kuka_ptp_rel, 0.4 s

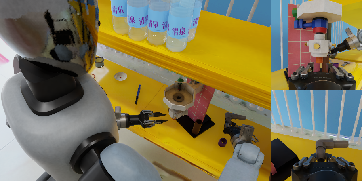R joints -26 58 -8 64 32 -14 -27, 692 -140 59, 66 59 -47, 65 -76 -3, 24. L joints 79 -65 -7 -99 -13 -22 6, 427 51 103, 84 -54 2, -54 -84 -1, 33. Camera -61 -361 924, 42 56 -71, 80 -60 0

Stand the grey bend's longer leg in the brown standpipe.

R: PTP_REL {A1 -11.52, A2 -5.10, A3 6.75, A4 11.07, A5 9.92, A6 3.82, A7 -1.00}
R: GRIP(12.9)
L: GRIP(33.7)
